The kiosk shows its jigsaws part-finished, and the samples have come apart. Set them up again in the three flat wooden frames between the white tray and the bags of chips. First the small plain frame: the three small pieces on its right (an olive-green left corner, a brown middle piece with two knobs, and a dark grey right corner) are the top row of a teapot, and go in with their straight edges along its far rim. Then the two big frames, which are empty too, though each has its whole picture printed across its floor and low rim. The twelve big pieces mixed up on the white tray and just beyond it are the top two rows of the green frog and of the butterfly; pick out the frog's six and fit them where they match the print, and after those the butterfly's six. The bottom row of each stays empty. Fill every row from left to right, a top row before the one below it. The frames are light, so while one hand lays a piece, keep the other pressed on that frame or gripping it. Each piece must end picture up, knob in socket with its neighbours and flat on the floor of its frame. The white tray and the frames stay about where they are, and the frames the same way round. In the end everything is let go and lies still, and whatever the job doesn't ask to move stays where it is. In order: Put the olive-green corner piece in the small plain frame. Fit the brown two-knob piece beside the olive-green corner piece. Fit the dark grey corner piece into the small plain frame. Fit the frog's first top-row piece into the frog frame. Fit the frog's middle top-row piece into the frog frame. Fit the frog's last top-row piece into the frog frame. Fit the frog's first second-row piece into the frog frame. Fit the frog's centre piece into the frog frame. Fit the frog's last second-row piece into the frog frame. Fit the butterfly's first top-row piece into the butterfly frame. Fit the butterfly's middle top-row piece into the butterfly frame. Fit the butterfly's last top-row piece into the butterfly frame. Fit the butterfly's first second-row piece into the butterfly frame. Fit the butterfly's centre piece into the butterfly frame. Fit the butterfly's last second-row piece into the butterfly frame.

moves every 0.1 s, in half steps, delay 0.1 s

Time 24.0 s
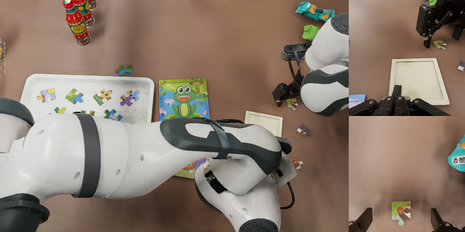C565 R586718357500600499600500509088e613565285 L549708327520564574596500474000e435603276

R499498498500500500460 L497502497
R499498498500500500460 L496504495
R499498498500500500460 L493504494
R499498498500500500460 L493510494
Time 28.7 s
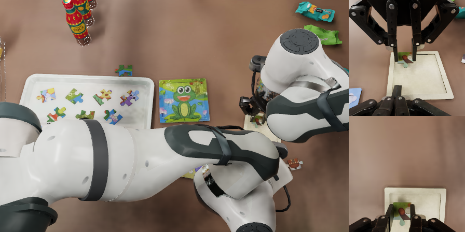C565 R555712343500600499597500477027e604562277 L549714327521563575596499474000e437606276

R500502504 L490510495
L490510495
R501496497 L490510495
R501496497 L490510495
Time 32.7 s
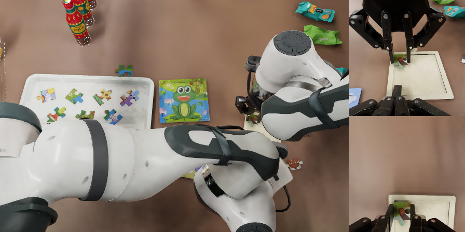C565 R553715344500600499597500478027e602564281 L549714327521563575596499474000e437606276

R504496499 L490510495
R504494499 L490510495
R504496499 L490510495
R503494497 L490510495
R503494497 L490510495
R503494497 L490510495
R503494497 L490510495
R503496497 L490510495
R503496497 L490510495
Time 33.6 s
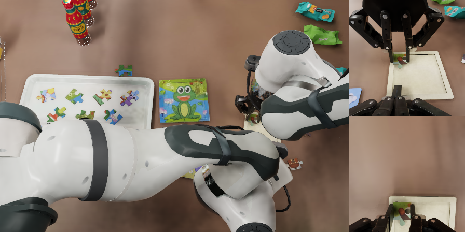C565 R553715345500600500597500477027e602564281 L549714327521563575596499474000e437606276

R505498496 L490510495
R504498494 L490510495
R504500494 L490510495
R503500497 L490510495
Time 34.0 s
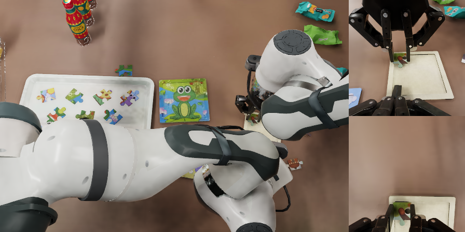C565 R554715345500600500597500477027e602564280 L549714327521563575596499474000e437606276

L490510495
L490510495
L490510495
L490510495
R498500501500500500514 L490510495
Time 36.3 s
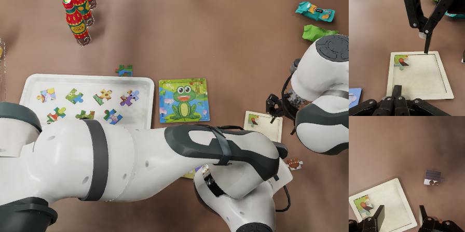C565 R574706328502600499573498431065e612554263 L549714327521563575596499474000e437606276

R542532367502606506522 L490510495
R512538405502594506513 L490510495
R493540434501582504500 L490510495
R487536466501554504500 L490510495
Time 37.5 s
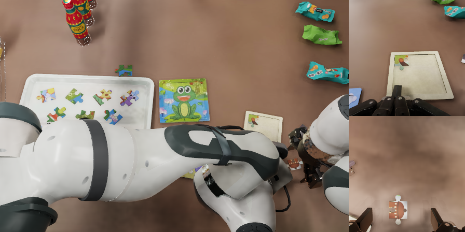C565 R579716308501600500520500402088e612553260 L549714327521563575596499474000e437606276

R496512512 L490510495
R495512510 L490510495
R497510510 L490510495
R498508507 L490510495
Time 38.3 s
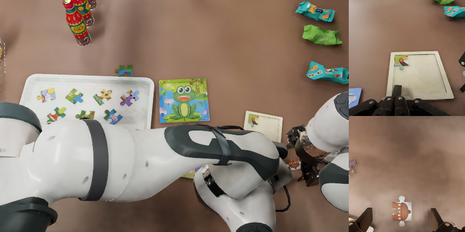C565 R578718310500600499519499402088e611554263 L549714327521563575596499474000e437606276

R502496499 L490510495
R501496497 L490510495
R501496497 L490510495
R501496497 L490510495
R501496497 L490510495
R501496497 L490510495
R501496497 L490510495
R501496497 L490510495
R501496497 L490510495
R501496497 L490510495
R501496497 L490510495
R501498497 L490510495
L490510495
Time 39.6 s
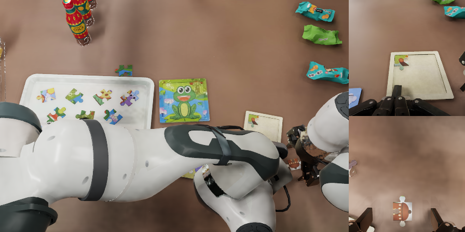C565 R578718310500600500519500402088e611554263 L549714327521563575596499473000e437606276

L490510495
L490510495
L490510495
L490510495
R500500500500500500460 L490510495
R500500500500500500460 L490510495
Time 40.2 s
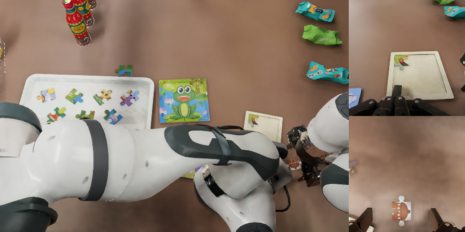C565 R578717309500600500519500402086e611554263 L549714327521563575596499473000e437606276

R500500500500500500460 L490510495
R500500500500500500460 L490510495
R500500500500500500460 L490510495
R500500500500500500460 L490510495
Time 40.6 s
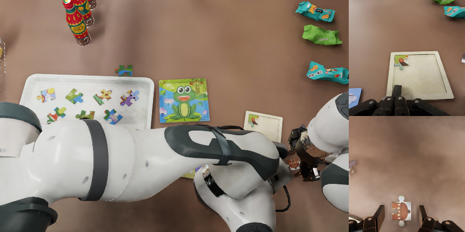C565 R578717309500600500519500402045e611554263 L549714327521563575596499473000e437606276

R500500500500500500460 L490510495
R501502497500500500465 L490510495
R503504497498500501472 L490510495
R501504497498500501472 L490510495
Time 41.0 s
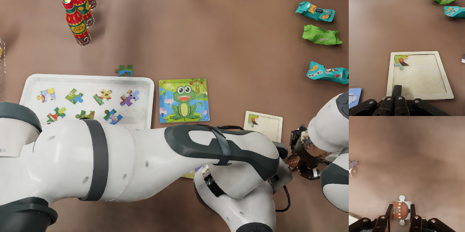C565 R578717310500600500519500402028e611554262 L549714327521563575596499473000e437606276

R501504497498500501472 L490510495
R501504497 L490510495
R501504497 L490510495
R501494497 L490510495
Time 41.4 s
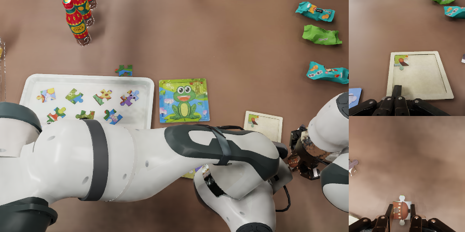C565 R578717310500600500520500402028e611554262 L549714327521563575596499473000e437606276

R500486500 L490510495
R497470508500476500490 L490510495
R492456514499448498490 L490510495
R485446532502418499490 L490510495
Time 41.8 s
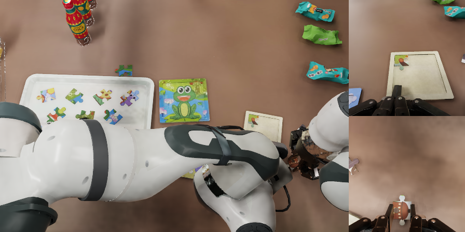C565 R578716310500600499526500403028e612553261 L549714327521563575596499473000e437606276

R477440546502396499490 L490510495
R471446558500384500490 L490510495
R467452564500378500490 L490510495
R464464568500376500490 L490510495
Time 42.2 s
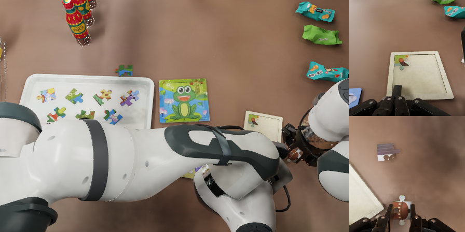C565 R576709316500600500576500435028e614552257 L549714327521563575596499473000e437606276

R461472571499376498490 L490510495
R461482571497374499490 L490510495
R460490574497374497490 L490510495
R458500574497374497490 L490510495
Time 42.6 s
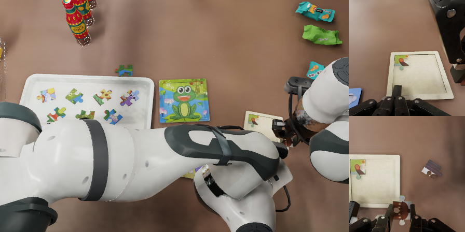C565 R572705323500600501599501485028e614552258 L549714327521563575596499473000e437606276

R457506577497374497490 L490510495
R457514577497372497490 L490510495
R457520577497372497490 L490510495
R463526570499372496490 L490510495
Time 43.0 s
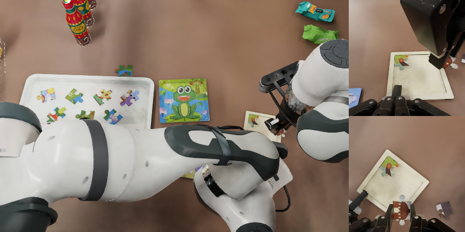C565 R567705333499600501584500555028e611555265 L549714327521563575596499473000e437606276

R468530562499370498490 L490510495
R476530548499386498490 L490510495
R482528537499400498490 L490510495
R486528529499436498490 L490510495
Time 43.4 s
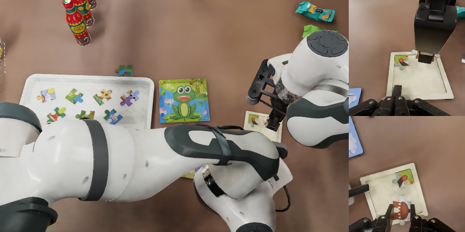C565 R564708338499600500544500590028e610557272 L549714327521563575596499473000e437606276

R486528525501462497490 L490510495
R487526522502482499490 L490510495
R486524520502490499490 L490510495
R487518522503494501490 L490510495
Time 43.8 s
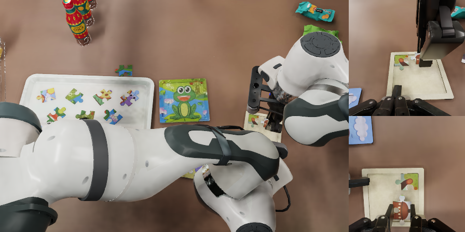C565 R564712339501600498525502597028e610560276 L549714327521563575596499473000e437606276

R488516524 L490510495
R488510524 L490510495
R488508524 L490510495
R490504523 L490510495
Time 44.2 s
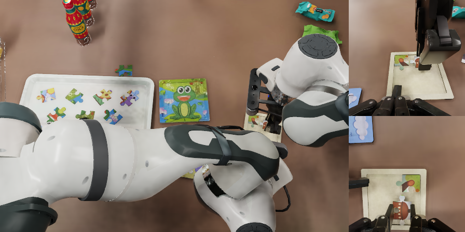C565 R564714339500600497524502597028e610560277 L549714327521563575596499473000e437606276

R491504525506498500490 L490510495
R491502525506498500490 L490510495
R490502523 L490510495
R491504521 L490510495
R494504513 L490510495
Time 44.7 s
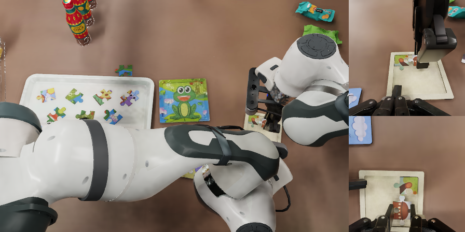C565 R563714341500600499522500598028e609561278 L549714327521563575596499473000e437606276

R497504508 L490510495
R496502501 L490510495
L490510495
R499498496 L490510495
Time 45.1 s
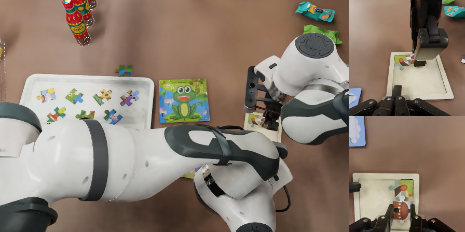C565 R562714342500600500523500597028e609562279 L549714327521563575596499473000e437606276

L490510495
L490510495
R504498499 L490510495
R502498499 L490510495
L490510495
L490510495
L490510495
L490510495
L490510495
L490510495
L490510495
L490510495
L490510495
R500498500 L490510495
R501500502 L490510495
R499502503 L490510495
R498502505 L490510495
R498502505 L490510495
R498504507 L490510495
R498504507 L490510495
R498504507 L490510495
R498504507 L490510495
R498504507 L490510495
R498504505 L490510495
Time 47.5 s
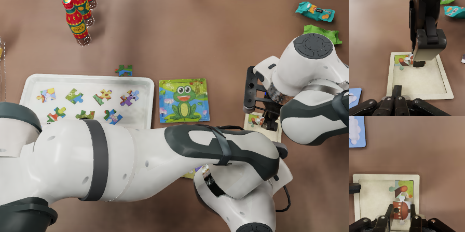C565 R562714342501600500523500597028e609562279 L549714327521563575596499473000e437606276

R497504503 L490510495
R497504503 L490510495
R496506501 L490510495
R498506501 L490510495
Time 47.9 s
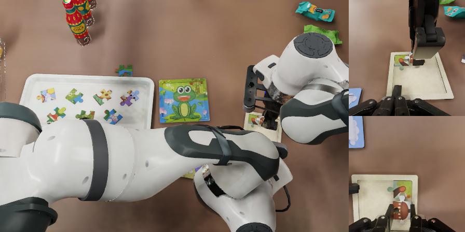C565 R562714343501600501523499597028e609562280 L549714327521563575596499473000e437606276

R498504501 L490510495
L490510495
L490510495
L490510495
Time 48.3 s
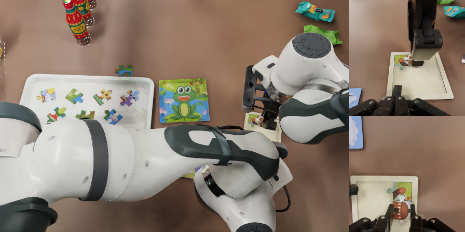C565 R562715343500600500523500597028e608562280 L549714327521563575596499473000e437606276

L490510495
L490510495
L490510495
L490510495
L490510495
L490510495
L490510495
L490510495
L490510495
L490510495
L490510495
L490510495
R501500497 L490510495
L490510495
L490510495
L490510495
L490510495
L490510495
L490510495
L490510495
L490510495
L490510495
R501500497500498500514 L490510495
R501500497500498500508 L490510495
R502498499500498500508 L490510495
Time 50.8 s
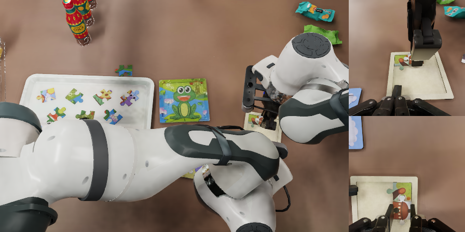C565 R562715343501600500523500597030e608562280 L549714327521563575596499473000e437606276

R500498500 L490510495
L490510495
L490510495
L490510495
L490510495
L490510495
L490510495
R507478497 L490510495
R514456497 L490510495
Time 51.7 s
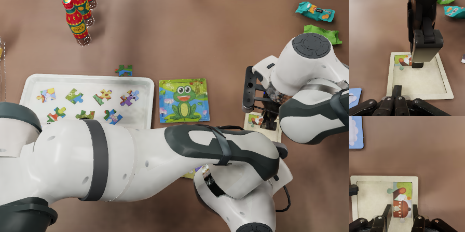C565 R562715343501600500523500597035e609562280 L549714327521563575596499473000e437606276

R546440486498514501500 L490510495
R577430476499530503500 L490510495
R616448461499546503540 L490510495
R640468452499556503540 L490510495
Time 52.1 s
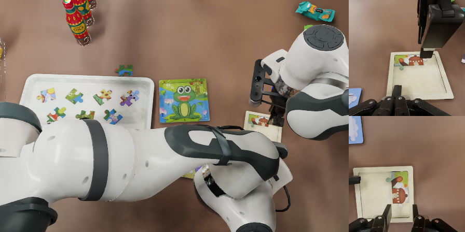C565 R570707342501600501532499595037e612558273 L549714327521563575596499473000e437606276

R633504450499564503540 L490510495
R614530455501570502540 L490510495
R570544470501566504532 L490510495
R537552484503558503522 L490510495
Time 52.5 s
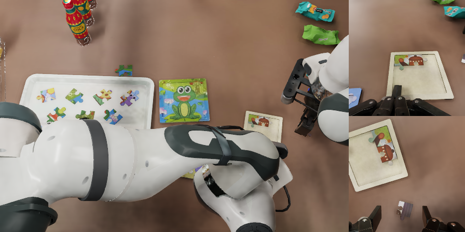C565 R587708336502600499555500583070e616554266 L549714327521563575596499473000e437606276

R512546497504540505513 L490510495
R500544504503524503500 L490510495
R495540509501514504500 L490510495
R493538509501508504500 L490510495
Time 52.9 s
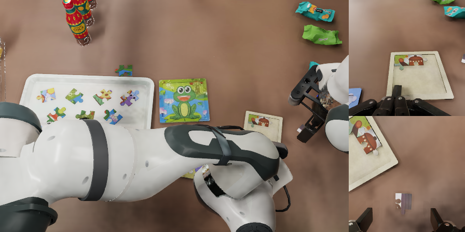C565 R591713333501600499569500572088e617555268 L549714327521563575596499473000e437606276

R494532511503506503500 L490510495
R494528513503506501500 L490510495
R494522513503506501500 L490510495
R492518514503506501500 L490510495
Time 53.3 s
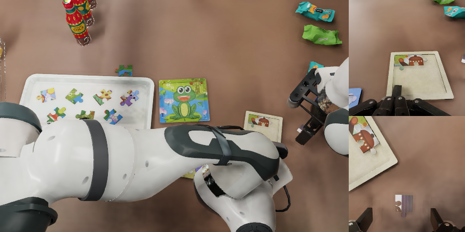C565 R591716333501600499570500572088e617556271 L549714327521563575596499473000e437606276

R493514516503506503500 L490510495
R493514516503506503500 L490510495
R493514516503506501500 L490510495
R495514515 L490510495
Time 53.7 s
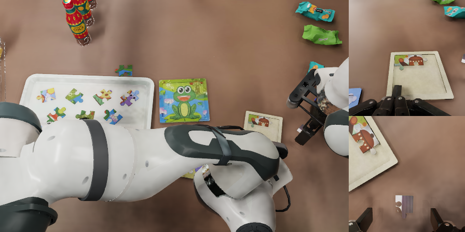C565 R591716333501600499570500571088e616557272 L549714327521563575596499473000e437606276

R494514513 L490510495
R495510510 L490510495
R497506508 L490510495
R499502503 L490510495
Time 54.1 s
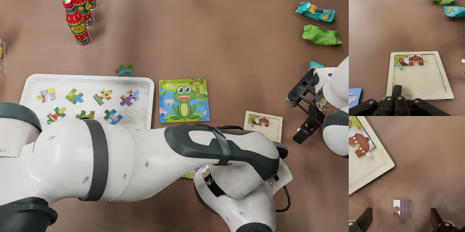C565 R591717334500600500572500570088e616558274 L549714327521563575596499473000e437606276

L490510495
L490510495
R499496498 L490510495
R502496499 L490510495
R502496499 L490510495
R502496499 L490510495
R502496499 L490510495
R502496499 L490510495
R502496499 L490510495
R502496499 L490510495
R502496499 L490510495
R502496499 L490510495
L490510495
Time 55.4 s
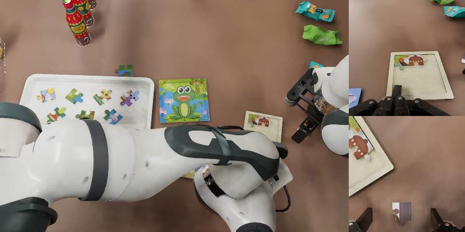C565 R590718335500600500572500570088e616558275 L549714327521563575596499473000e437606276

R501498497 L490510495
R502500495 L490510495
R502500495 L490510495
R502500495 L490510495
R502500495 L490510495
R502500495 L490510495
R501502497 L490510495
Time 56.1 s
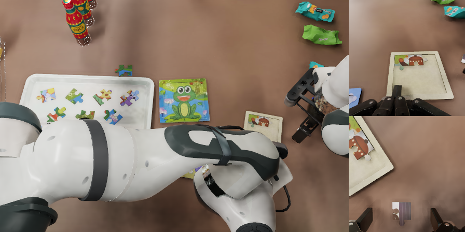C565 R590718335500600500572500570088e616558274 L549714327521563575596499473000e437606276

L490510495
L490510495
L490510495
L490510495
L490510495
L490510495
L490510495
L490510495
L490510495
L490510495
L490510495
L490510495
L490510495
R500502500500500500460 L490510495
R500502500500500500460 L490510495
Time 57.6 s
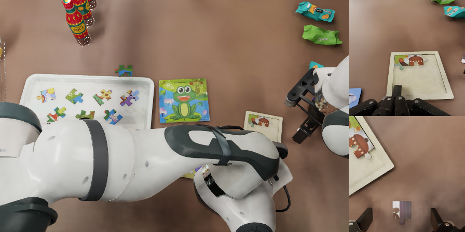C565 R591718335501600500572500570086e616558274 L549714327521563575596499473000e437606276

R500502500500500500460 L490510495
R500502500501500502460 L490510495
R500502500499500503460 L490510495
R500502500499500503460 L490510495
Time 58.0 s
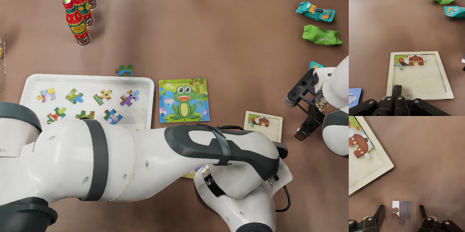C565 R591718335501600500572499570050e616558274 L549714327521563575596499473000e437606276

R499502498498500501460 L490510495
R499504496498500501465 L490510495
R500500500500500500500 L490510495
L490510495
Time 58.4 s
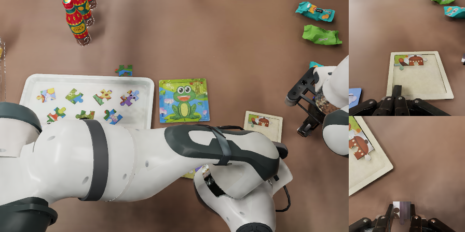C565 R591717335501600501572499570027e616558274 L549714327521563575596499473000e437606276

L490510495
R500500500500500500514 L490510495
R500500500500500500473 L490510495
R500500500500500500473 L490510495
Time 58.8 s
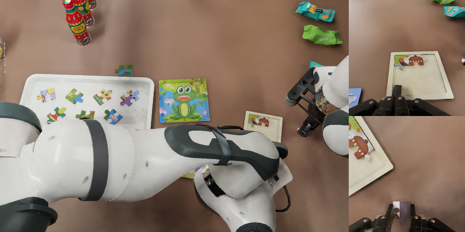C565 R591717335501600501572499570030e616557274 L549714327521563575596499473000e437606276

R500500500500500500468 L490510495
R500500500500500500473 L490510495
R500500500500500500473 L490510495
R500500500500500500473 L490510495
L490510495
L490510495
L490510495
L490510495
L490510495
R500498500 L490510495
R500496500 L490510495
R500496500 L490510495
R500494500 L490510495
R500492500 L490510495
R500492500 L490510495
R500492500 L490510495
R500492500 L490510495
R500492500 L490510495
R500492500 L490510495
R499494498 L490510495
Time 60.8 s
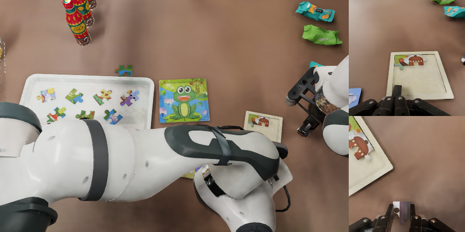C565 R590717335500600501572499570027e616557273 L549714327521563575596499473000e437606276

R501496497 L490510495
R500498496 L490510495
L490510495
L490510495
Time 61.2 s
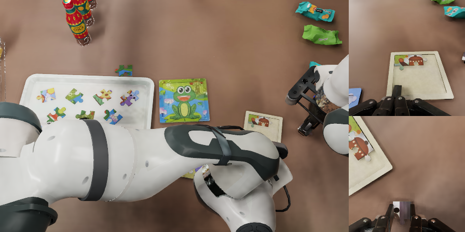C565 R591716336501600501572499570027e616557273 L549714327521563575596499473000e437606276

L490510495
L490510495
L490510495
L490510495
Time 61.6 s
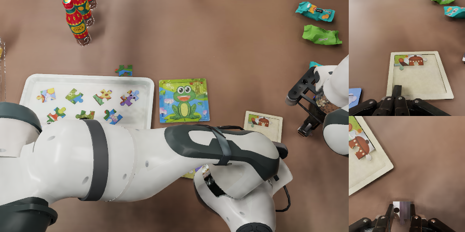C565 R591716335501600501572499570027e616557273 L549714327521563575596499473000e437606276

L490510495
L490510495
R496484501 L490510495
R493466503 L490510495
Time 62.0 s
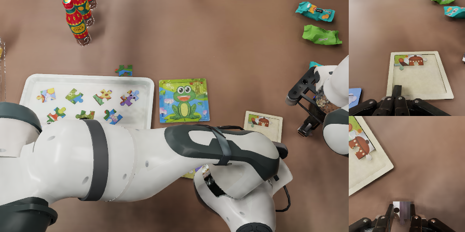C565 R591716335501600501572499570027e616557272 L549714327521563575596499473000e437606276

R472448506498524501490 L490510495
R455434511498548501490 L490510495
R424442519500578500490 L490510495
R398454525502600499490 L490510495
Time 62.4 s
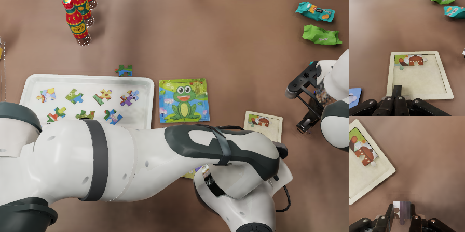C565 R586708336500600500583500556027e616555267 L549714327521563575596499473000e437606276

R393484523500612500490 L490510495
R401510522499618498490 L490510495
R431532521497606499490 L490510495
R457548521497594497490 L490510495
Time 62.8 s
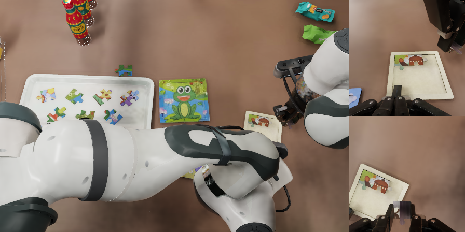C565 R573704337499600501599501511027e613554265 L549714327521563575596499473000e437606276

R483554522497562497490 L490510495
R494554522499538496490 L490510495
R496548523500518496490 L490510495
R494544524503510497490 L490510495
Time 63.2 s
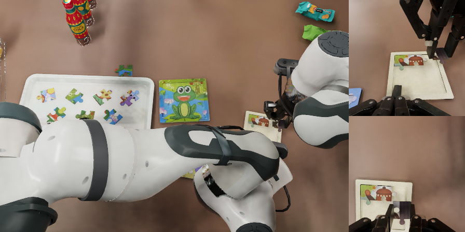C565 R570709337499600498598501481027e611556269 L549714327521563575596499473000e437606276

R494538522504506499490 L490510495
R494534522506504498490 L490510495
R494528522506504498490 L490510495
R494522522506502498490 L490510495
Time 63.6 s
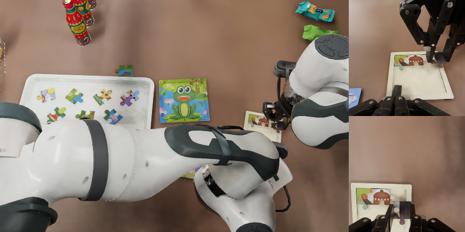C565 R570711337499600498598501479027e610558272 L549714327521563575596499473000e437606276

R493520520 L490510495
R495518519 L490510495
R495520519 L490510495
R495518515 L490510495
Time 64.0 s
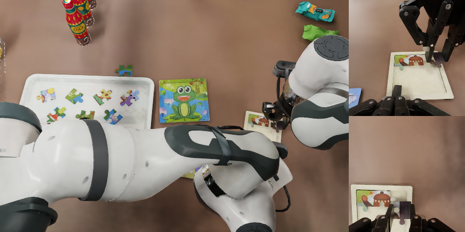C565 R570712338499600499598501479027e609558273 L549714327521563575596499473000e437606276

R495516510 L490510495
R497508508 L490510495
R500502504 L490510495
L490510495
